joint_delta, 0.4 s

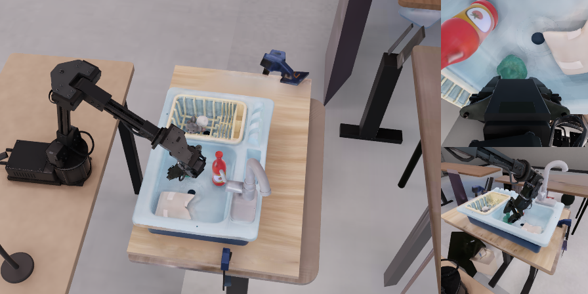R joints -17 13 11 23 89 12, 281 -20 49, -26 49 -83, -60 -76 -26, 39. Camera 446 -691 1029, -7 59 -80, 99 11 0

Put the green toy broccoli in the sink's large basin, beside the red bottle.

R489450413501635541499
